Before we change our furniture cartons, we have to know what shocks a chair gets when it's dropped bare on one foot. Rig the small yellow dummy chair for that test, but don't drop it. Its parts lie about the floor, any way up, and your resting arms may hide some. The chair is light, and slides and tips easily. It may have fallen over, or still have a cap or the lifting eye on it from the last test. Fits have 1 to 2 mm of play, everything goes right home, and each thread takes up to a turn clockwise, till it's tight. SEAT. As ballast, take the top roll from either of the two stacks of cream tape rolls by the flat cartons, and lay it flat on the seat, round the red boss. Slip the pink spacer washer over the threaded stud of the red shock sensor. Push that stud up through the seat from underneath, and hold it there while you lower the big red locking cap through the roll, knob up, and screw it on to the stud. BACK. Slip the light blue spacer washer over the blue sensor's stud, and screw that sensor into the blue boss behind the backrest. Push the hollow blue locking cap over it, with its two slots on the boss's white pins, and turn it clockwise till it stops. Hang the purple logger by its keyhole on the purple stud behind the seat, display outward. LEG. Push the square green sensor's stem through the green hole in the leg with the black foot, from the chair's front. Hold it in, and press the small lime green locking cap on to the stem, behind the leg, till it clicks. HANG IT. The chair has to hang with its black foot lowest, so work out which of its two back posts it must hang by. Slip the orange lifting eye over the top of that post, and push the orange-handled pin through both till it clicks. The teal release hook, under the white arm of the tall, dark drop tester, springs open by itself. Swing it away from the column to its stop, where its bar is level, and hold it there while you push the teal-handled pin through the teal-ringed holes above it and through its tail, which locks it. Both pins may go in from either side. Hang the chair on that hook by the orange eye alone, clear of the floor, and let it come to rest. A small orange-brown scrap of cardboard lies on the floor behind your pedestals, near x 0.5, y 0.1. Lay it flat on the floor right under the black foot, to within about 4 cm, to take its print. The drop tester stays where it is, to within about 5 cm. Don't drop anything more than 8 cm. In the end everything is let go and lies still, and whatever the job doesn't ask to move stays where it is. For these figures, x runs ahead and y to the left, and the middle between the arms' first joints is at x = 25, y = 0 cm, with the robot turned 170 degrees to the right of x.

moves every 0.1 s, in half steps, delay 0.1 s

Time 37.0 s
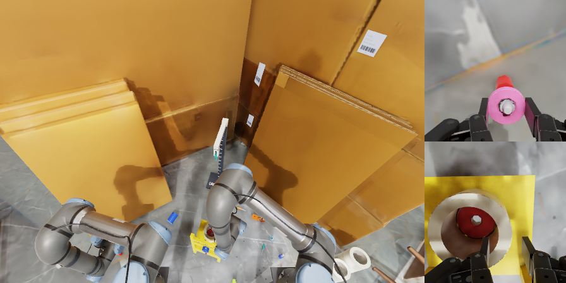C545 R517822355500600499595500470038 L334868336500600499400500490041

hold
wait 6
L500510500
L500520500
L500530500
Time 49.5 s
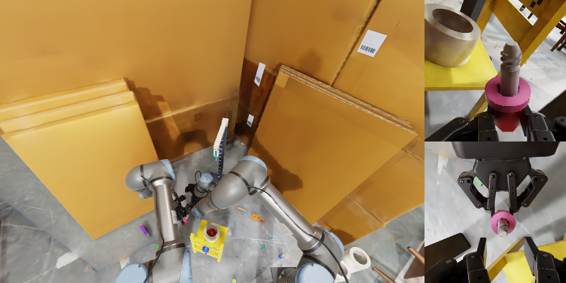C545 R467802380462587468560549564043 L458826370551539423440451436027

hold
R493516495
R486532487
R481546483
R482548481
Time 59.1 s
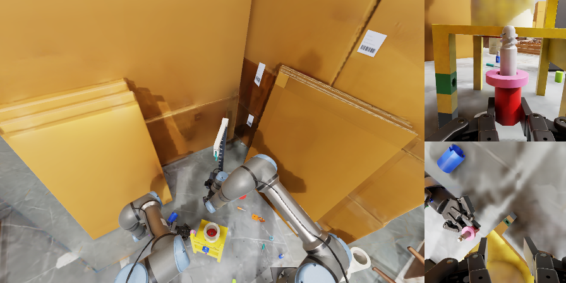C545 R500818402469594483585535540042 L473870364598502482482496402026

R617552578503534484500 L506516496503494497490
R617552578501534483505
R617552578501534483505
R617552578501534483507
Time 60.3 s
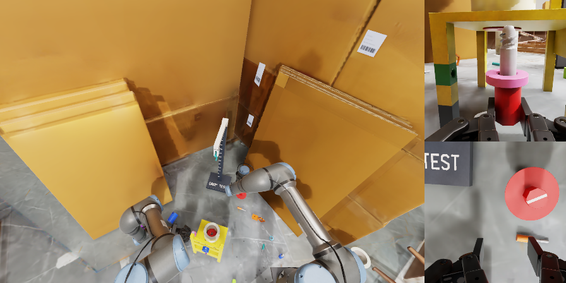C545 R566849447496600500597504476056 L474873364599500486486499401026

R565528541499518491500
R531514518500508496500
R516506509
hold
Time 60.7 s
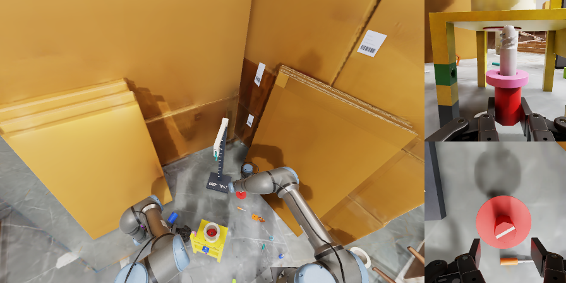C545 R574852452500600500595500469057 L474873364599500486486499401026

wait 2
R502518501500486500500
R501538498502470501500
R501556498502464501500
R501558498500468500500
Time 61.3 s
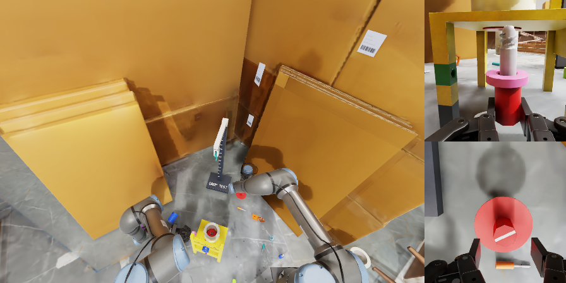C545 R574858451500600500599500483057 L474873364599500486486499401026

R500554500500482500500
R501548498500494500500
R500540500
R500536500
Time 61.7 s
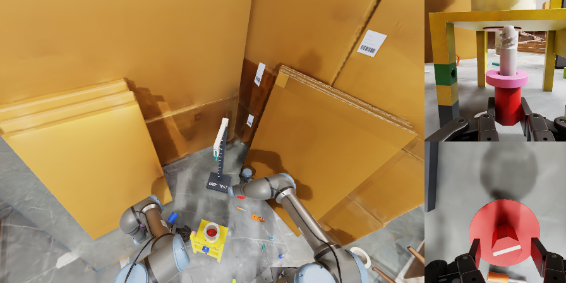C545 R574866451500600500600500490057 L474873364599500486486499401026

R501522498
R501510498
hold
hold
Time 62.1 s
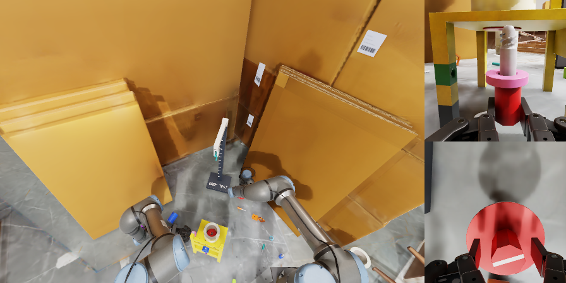C545 R574870451500600500599500490057 L474873364599500486486499401026

R500500500500500500460
R500500500500500500460
R500500500500500500460
R500500500500500500460
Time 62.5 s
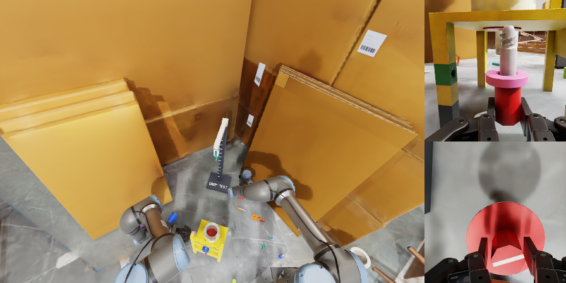C545 R574870451500600500599500490037 L474873364599500486486499401026

R500498500500500500467
R500498500500500500467
R500498500500500500467
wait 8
R500474500
R500450500 L501500498
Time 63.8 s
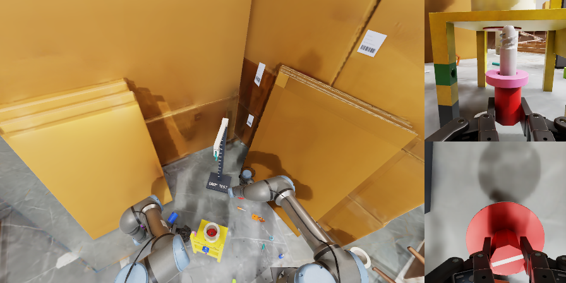C545 R574870451500600500599500490034 L474873364599500486486499401026

R492414494500488500490
R483396488500476500490
R461382459500444500490
R445378440502422501490
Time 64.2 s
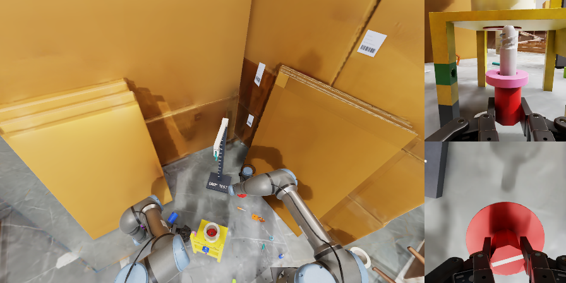C545 R573855448500600499600500500034 L474873364599500486486499401026

R435378424502406501490
R436380427502406501490
R434390421502402501490
R433398419502400501490
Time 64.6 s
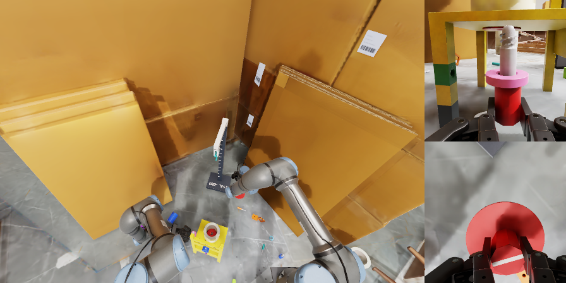C545 R562834434500600499584500555034 L474873363599500486486499401026

R431412414502396501490
R427422412500394500490
R426434409500390500490
R425438407500390500490
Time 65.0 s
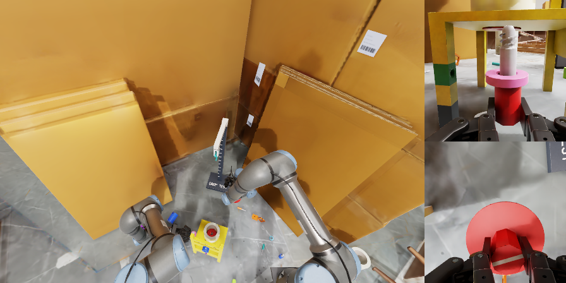C545 R550819417500600499531501595034 L474873363599500486486499401026

R426440405502388501490
R426440405501388503490
R425442407501388503490
R423444406499388502490
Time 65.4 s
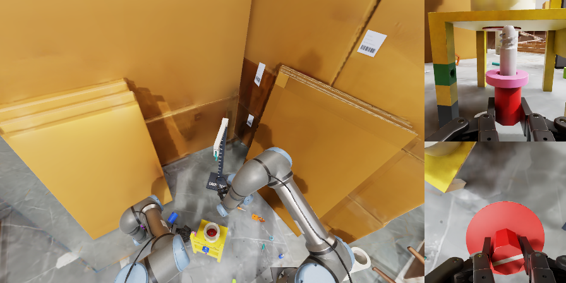C545 R537809399500600499461501592034 L474873363599500486486499401026

R424454404500388500490
R426464405500388500490
R426484405502388501490
R424496404501388503490
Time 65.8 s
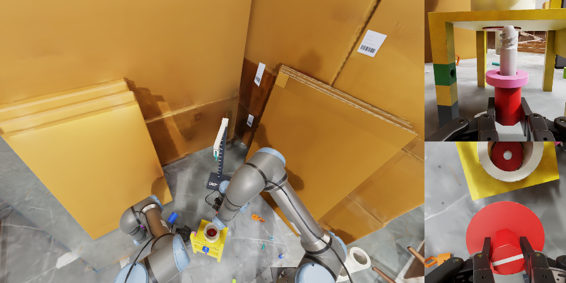C545 R524801381501600499410501543034 L474873363599500486486499401026

R426514405499388502490
R429524402500388500490
R443524421500410500490
R458516441500434500490
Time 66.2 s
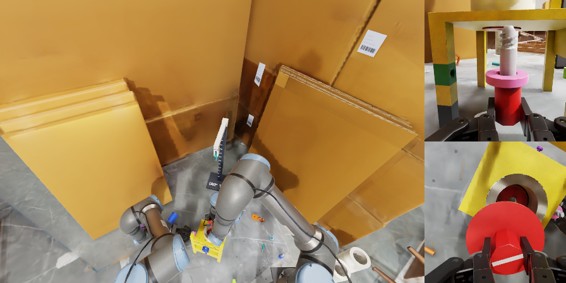C545 R510804364501600499403500474034 L474873363599500486486499401026

R479508473500470500490
R490504487500486500490
hold
hold
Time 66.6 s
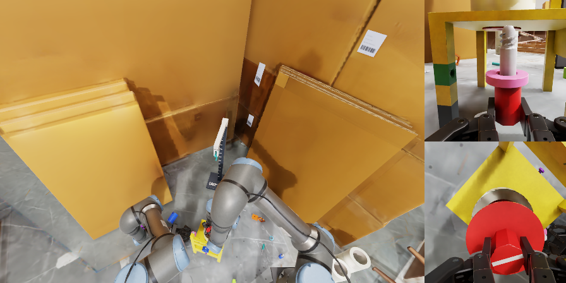C545 R506805359501600499411500455034 L474873363599500486486499401026

hold
R500498500500486500490 L514500497
R500494500500472500490 L530500496
R500502500500438500490 L548500495
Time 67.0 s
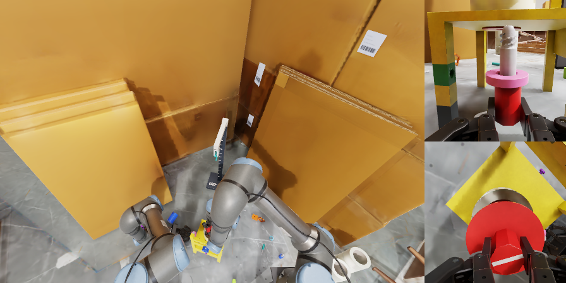C545 R507805358501600499415500447034 L476873363599500486486499401026

R497510501499412502490 L554500495
R497518501499394502490 L558500497
R497520501499394502490 L559500495
R499520502500394500490 L556500496
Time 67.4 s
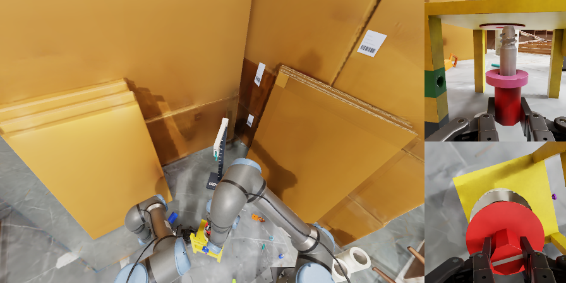C545 R506807358501600499452499412034 L485873362599500486486499401026

R498520504502394501490 L557498494
R500520504502394501490 L556498496
R499520502499394502490 L557498494
R499520502500394500490 L557500494
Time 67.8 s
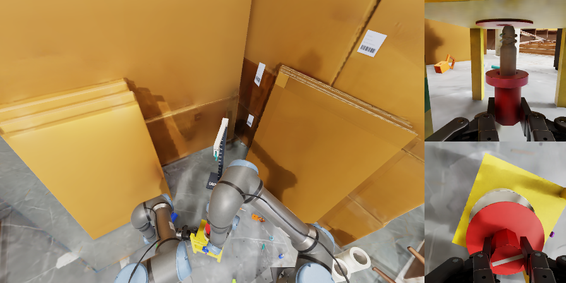C545 R506811359501600500519500402034 L496873360599500486486499401026

R499520502500394500490 L559500495
R499520502502396501490 L552500496
R497518501499394502490 L547500496
R497518501499394502490 L528500497
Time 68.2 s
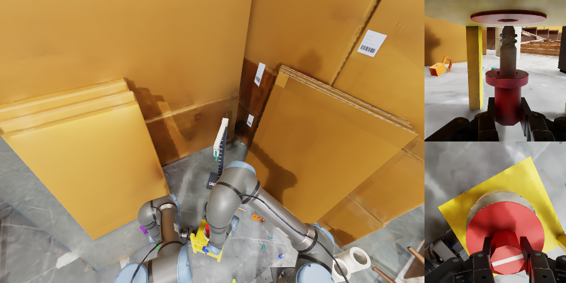C545 R506815359501600500582500443034 L507873359599500486486499401026

R497520501500394500490 L512500498
R499520502500396500490
R499520502500396500490
R497516501499418502490
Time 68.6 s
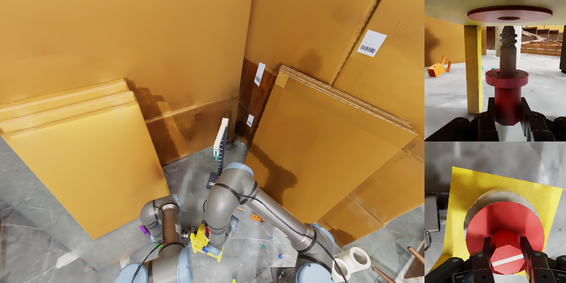C545 R506818359500600500600500498034 L509873359599500486486499401026

R499512502500440500490
R499504502500472500490
R499502502500488500490
hold
